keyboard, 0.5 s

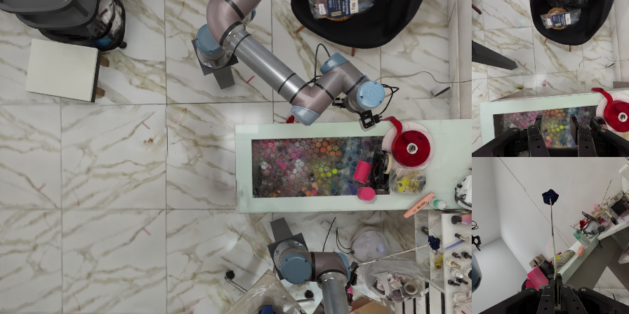R 433 1922 -480, 50 -9 86, 70 62 -35, 6. L 332 1579 160, 0 100 0, 100 0 -7, 43. Camera 1981, -4 100 -1, 100 4 0

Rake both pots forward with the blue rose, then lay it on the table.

R> d1 r3 w2 i1 l2 x6
